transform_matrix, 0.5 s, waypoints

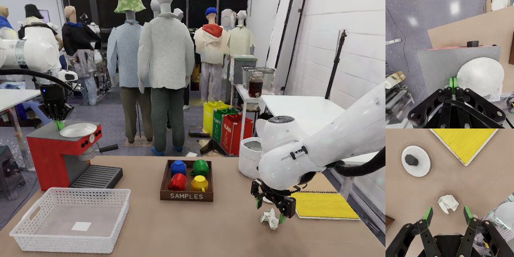R 386 -285 47, 5 -7 -100, -77 -64 1, 82. L 607 475 253, 0 0 -100, -16 -99 0, 0. Camera -240 -25 624, 92 0 -40, 1 -100 1
right matrix: 0.639 -0.768 0.053 0.386 -0.764 -0.641 -0.071 -0.285 0.089 0.005 -0.996 0.047; gripper: 0.082
left matrix: 0.987 -0.163 0.003 0.607 -0.163 -0.987 -0.001 0.475 0.003 0.000 -1.000 0.253; gripper: 0.000

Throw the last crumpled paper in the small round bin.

right matrix: 0.638 -0.768 0.054 0.385 -0.765 -0.640 -0.071 -0.286 0.089 0.004 -0.996 0.024
left matrix: 0.987 -0.161 0.002 0.605 -0.161 -0.987 -0.001 0.461 0.002 0.001 -1.000 0.254
